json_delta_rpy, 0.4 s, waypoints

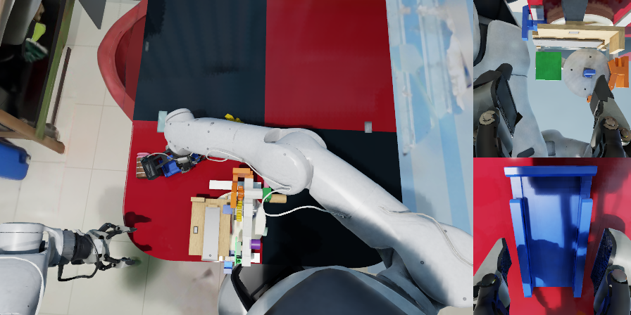R 539 -20 25, 7 25 -97, 97 -24 1, 78. L 393 210 178, -46 -52 -72, 77 -64 -3, 68. Camera 253 -33 994, 17 -14 -97, -64 -77 0

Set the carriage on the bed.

{"right": {"position": {"x": -1.7, "y": 1.2, "z": -0.9}, "rotation": {"roll": 0.2, "pitch": 0.0, "yaw": 0.0}, "grip": 0.20}, "left": {"position": {"x": 0.1, "y": -0.1, "z": 0.1}, "grip": 0.56}}
